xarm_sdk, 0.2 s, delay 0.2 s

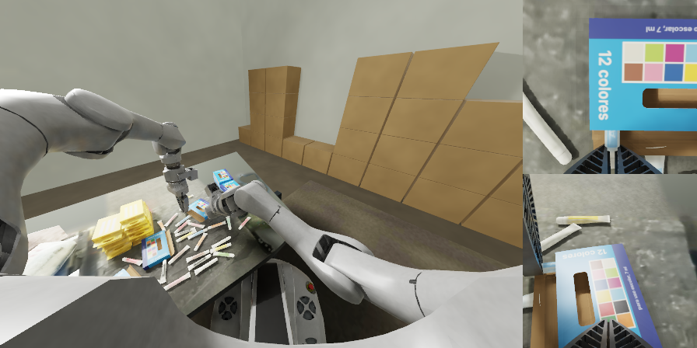R 303 286 34, 55 54 -64, 70 -71 0, 0. L 309 409 22, -6 4 -100, -55 -83 0, 4. Base. Camera -237 25 554, 86 0 -51, 0 -100 0
right.set_servo_cartesian([303.3, 285.9, 33.6, -179.7, -50.2, 44.3])
right.set_gripper_position(0)
left.set_servo_cartesian([309.2, 409.1, 22.2, -179.8, 4.1, -33.5])
left.set_gripper_position(28)
base.move(0.0, 0.0, 0.0)

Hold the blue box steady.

right.set_servo_cartesian([302.2, 284.7, 31.7, -179.8, -49.8, 44.3])
left.set_servo_cartesian([319.3, 402.9, 21.3, -180.0, 2.3, -33.3])
left.set_gripper_position(16)
base.move(-0.1, 0.0, 0.0)
